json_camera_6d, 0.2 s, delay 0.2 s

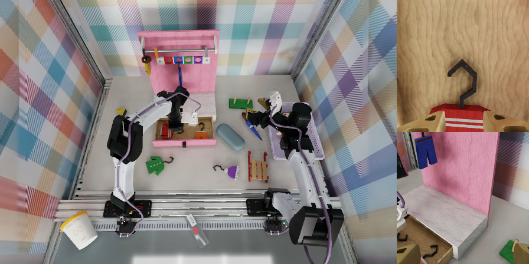R 216 -101 808, -64 -56 53, 76 -56 32, 61. L -98 -30 1028, 7 39 92, 4 92 -39, 25. Camera 954, -1 -50 -87
{"right": {"position": [0.216, -0.101, 0.808], "rotation": [-0.122, -0.608, -0.785, 0.762, -0.564, 0.319], "gripper": 0.061}, "left": {"position": [-0.098, -0.030, 1.028], "rotation": [0.997, -0.063, -0.048, 0.039, 0.920, -0.391], "gripper": 0.025}}

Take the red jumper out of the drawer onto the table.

{"right": {"position": [0.216, -0.101, 0.808], "rotation": [-0.122, -0.609, -0.784, 0.762, -0.564, 0.319], "gripper": 0.060}, "left": {"position": [-0.100, -0.012, 1.050], "rotation": [0.999, -0.049, -0.017, 0.036, 0.897, -0.441], "gripper": 0.024}}
